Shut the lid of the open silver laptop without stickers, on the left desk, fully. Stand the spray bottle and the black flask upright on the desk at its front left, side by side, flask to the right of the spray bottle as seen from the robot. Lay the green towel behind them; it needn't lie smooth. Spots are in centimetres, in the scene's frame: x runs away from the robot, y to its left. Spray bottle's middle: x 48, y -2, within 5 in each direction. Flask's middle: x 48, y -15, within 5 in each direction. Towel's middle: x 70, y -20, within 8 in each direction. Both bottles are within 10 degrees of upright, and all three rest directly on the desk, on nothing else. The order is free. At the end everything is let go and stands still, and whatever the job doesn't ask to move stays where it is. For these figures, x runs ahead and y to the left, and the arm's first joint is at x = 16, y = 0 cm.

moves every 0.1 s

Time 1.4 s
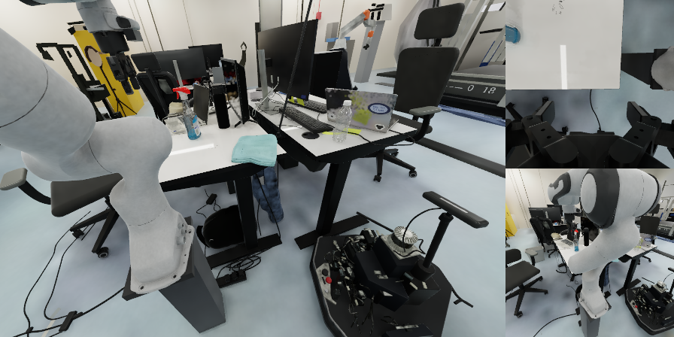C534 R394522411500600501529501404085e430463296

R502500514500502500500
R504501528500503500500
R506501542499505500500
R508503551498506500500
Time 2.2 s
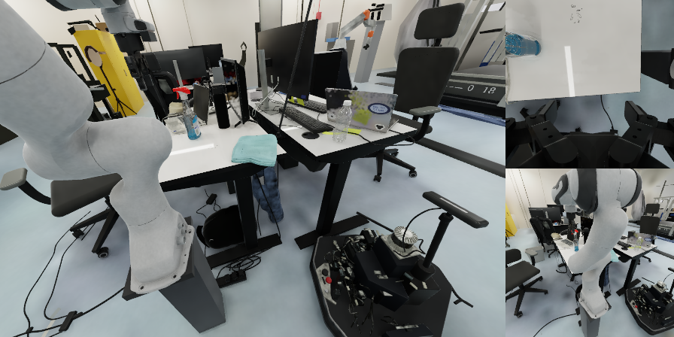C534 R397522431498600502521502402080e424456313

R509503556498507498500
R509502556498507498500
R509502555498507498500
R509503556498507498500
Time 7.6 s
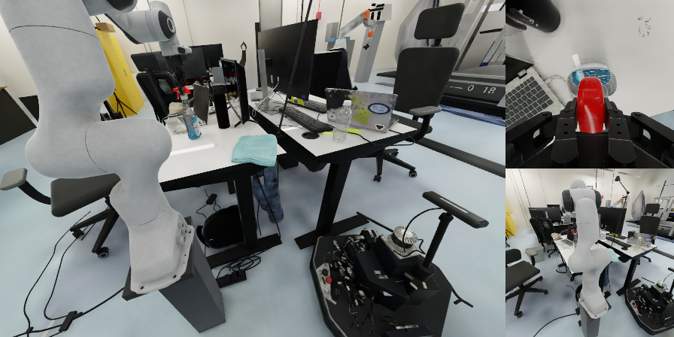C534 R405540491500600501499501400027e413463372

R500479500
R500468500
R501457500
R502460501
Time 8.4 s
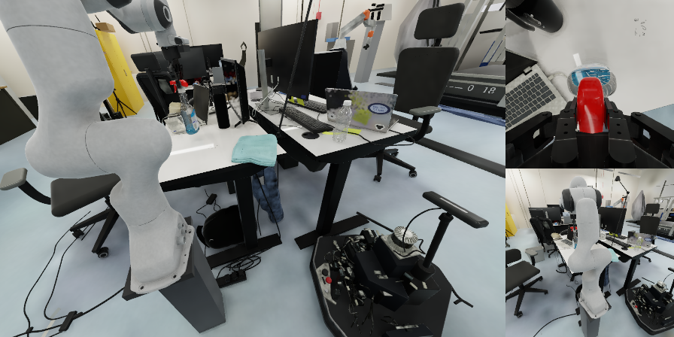C534 R404531491499600501499501400027e414463370

R502490502
R502490503
R502493504
R502497504
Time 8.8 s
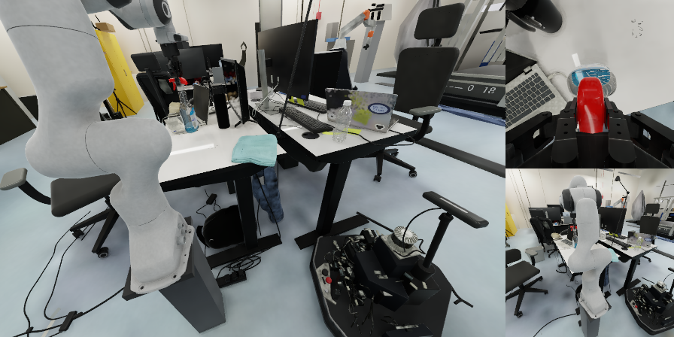C534 R404528490499600500499500400027e414463371

R502501504
R502503503
R502503502
hold
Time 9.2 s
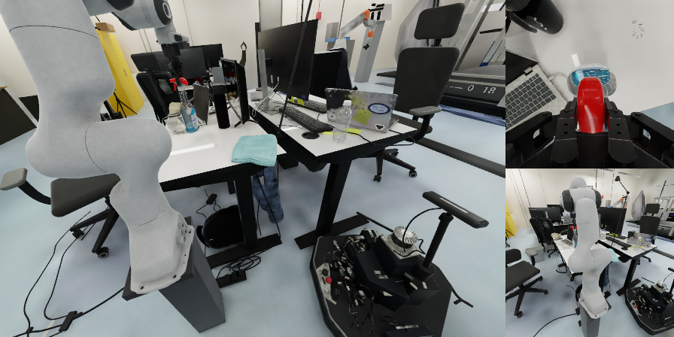C534 R405529492500600500499500400027e414463372

hold
R500498499
R500498499
R500499498
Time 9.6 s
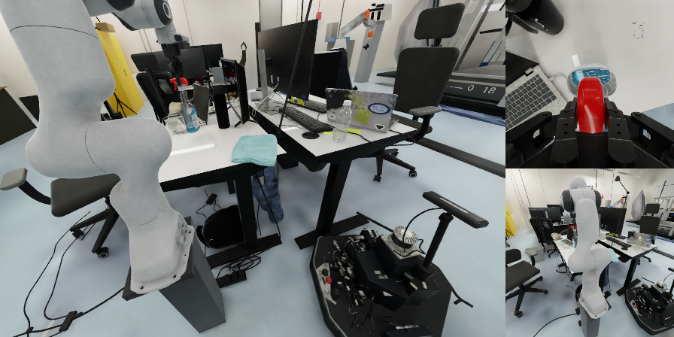C534 R405529492500600500499500400027e413463372

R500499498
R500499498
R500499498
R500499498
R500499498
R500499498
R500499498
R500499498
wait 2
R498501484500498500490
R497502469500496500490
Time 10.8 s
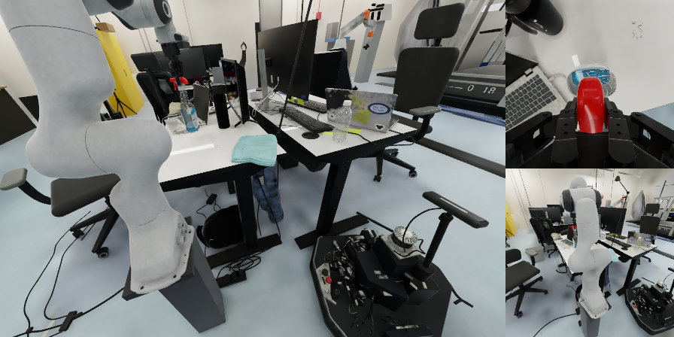C534 R405528490500600500499500400027e414463370

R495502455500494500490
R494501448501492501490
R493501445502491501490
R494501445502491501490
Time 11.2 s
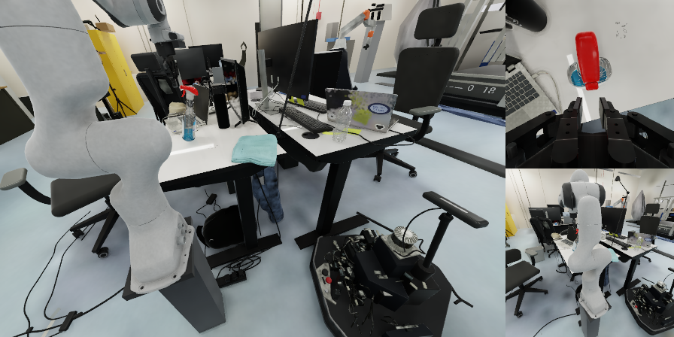C534 R404528479500600498502498400021e415458361

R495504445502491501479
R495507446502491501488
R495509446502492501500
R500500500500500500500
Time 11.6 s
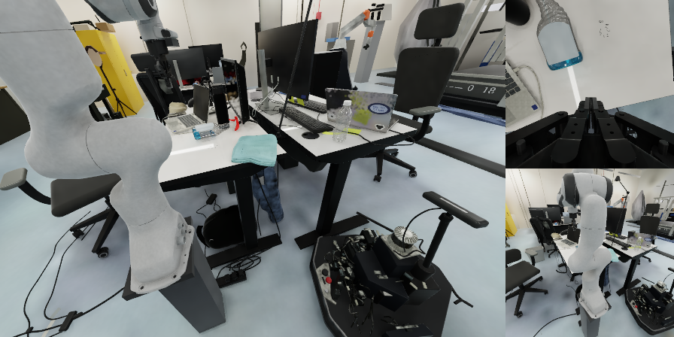C534 R402526463500600498508498400001e417454346

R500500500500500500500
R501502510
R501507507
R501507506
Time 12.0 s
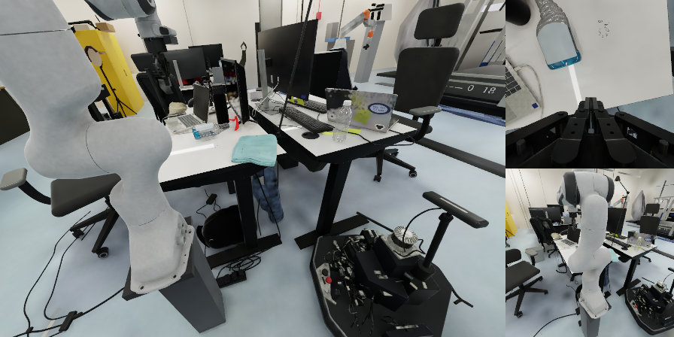C534 R402525462500600499508499400001e418454344

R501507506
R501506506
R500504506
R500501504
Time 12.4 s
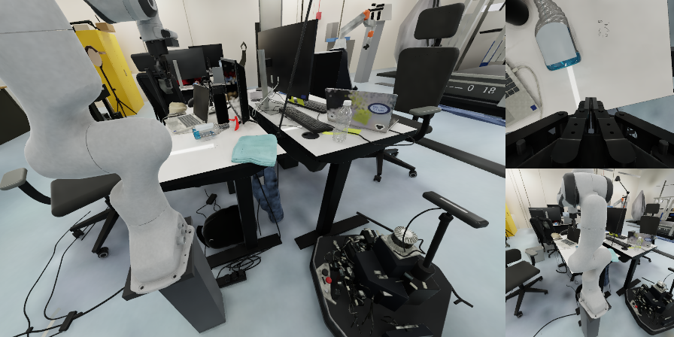C534 R402527463500600497507497400001e417454346

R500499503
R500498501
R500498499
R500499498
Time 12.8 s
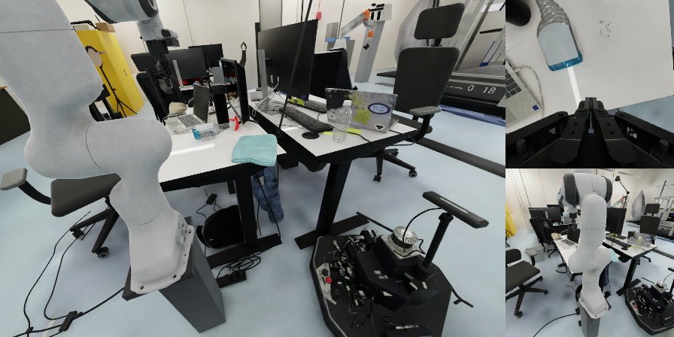C534 R402526464500600498507498400001e417455347

R500500498
R500500498
R508500510501503500540
R517500522502506500540
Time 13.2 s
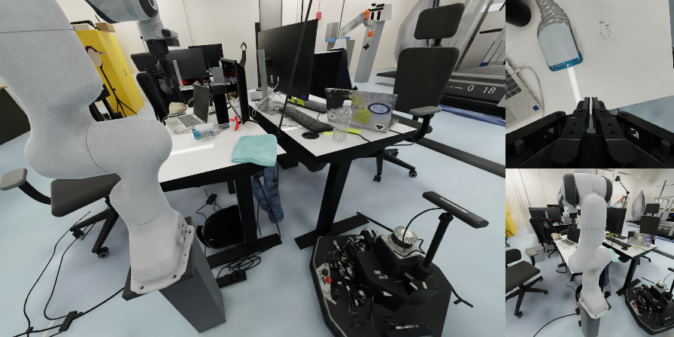C534 R403526464500600498507498400004e417455347

R517500523502506500540
R521501532503508500540
R521502538504509501540
R523502544504511501539
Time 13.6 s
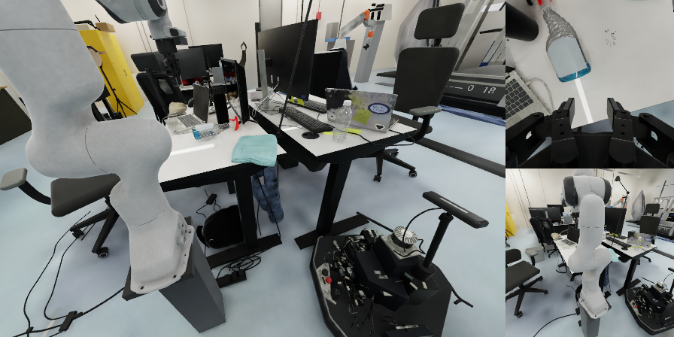C534 R411526472501600500499500400044e417456352

R516502537504508501530
R516502539504509501524
R516502541504509501516
R520501545505511502507
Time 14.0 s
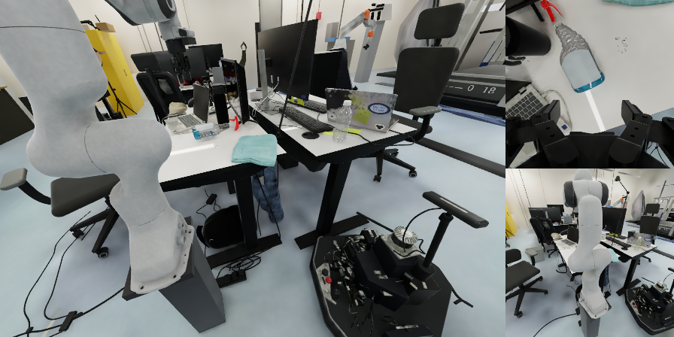C534 R418526481502600503491503400072e417458359

R515501538504509502500
R516502540504509503500
R516501542504510503500
R519501547505511503500
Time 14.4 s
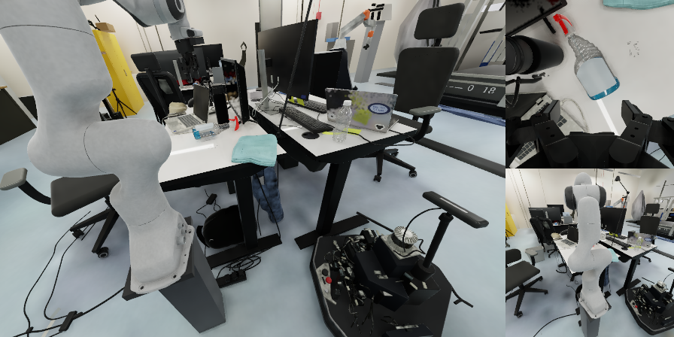C534 R425526490502600505482505402072e418461367

R514501539504509503500
R515501541504509502507
R517501543505509502507
R520500547505511503500
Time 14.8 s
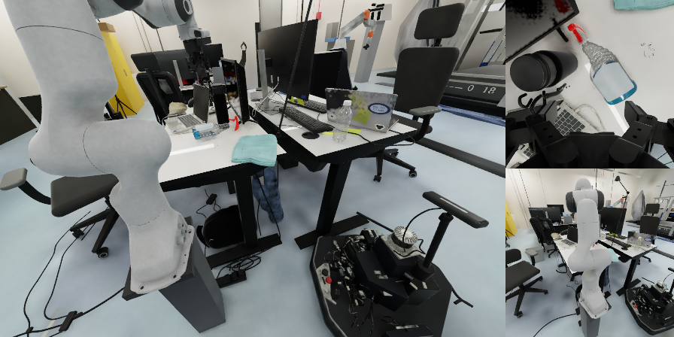C534 R431526500503600508474509404079e418465375

R515500538504509503500
R517501540504509503500
R516501540504509502500
R516500539504509502500
